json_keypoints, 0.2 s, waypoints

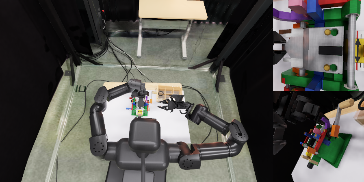R 368 -137 242, 20 85 -49, -90 -5 -44, 22. L 499 6 104, 16 -1 -99, 3 100 0, 12. Camera -88 36 1337, 46 1 -89, 3 -100 1
{"right": {"points": [344.9, -239.0, 301.2, 387.1, -136.2, 251.5, 349.5, -138.3, 233.0]}, "left": {"points": [480.1, 7.3, 222.7, 499.6, 22.6, 104.2, 498.7, -9.8, 104.3]}}

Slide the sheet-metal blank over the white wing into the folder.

{"right": {"points": [344.6, -238.6, 301.4, 387.0, -135.8, 251.5, 348.3, -137.9, 232.7]}, "left": {"points": [480.6, 8.6, 222.3, 500.1, 30.1, 103.7, 499.0, -14.2, 103.8]}}
